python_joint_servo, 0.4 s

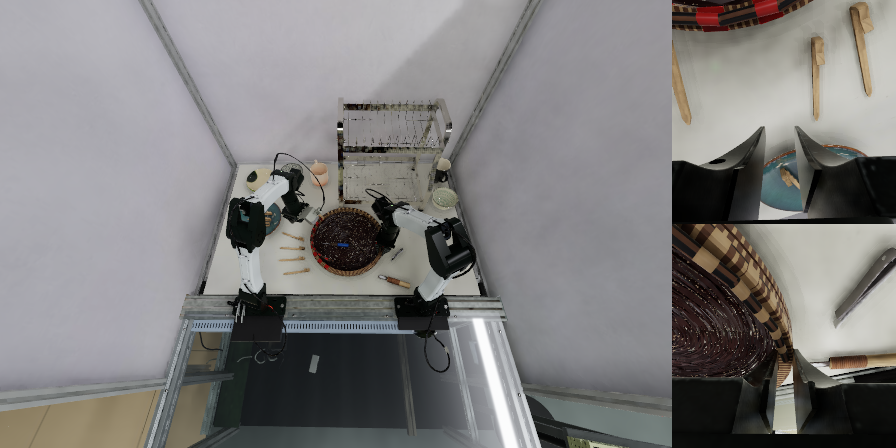R joints 25 97 59 -53 0 52, 218 -171 46, -2 0 -100, -45 -90 1, 14. L joints -17 118 93 -72 12 102, 355 198 75, -16 -18 -97, -88 48 6, 27. Camera -190 -4 979, 50 2 -87, 1 -100 -2
right.servo_j([0.444, 1.694, 1.023, -0.920, -0.001, 0.911])
right.gripper.move(0.014)
left.servo_j([-0.297, 2.053, 1.632, -1.258, 0.212, 1.780])
left.gripper.move(0.027)

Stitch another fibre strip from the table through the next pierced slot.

right.servo_j([0.447, 1.694, 1.013, -0.937, 0.015, 0.923])
right.gripper.move(0.000)
left.servo_j([-0.330, 1.902, 1.420, -1.141, 0.273, 1.666])
left.gripper.move(0.032)
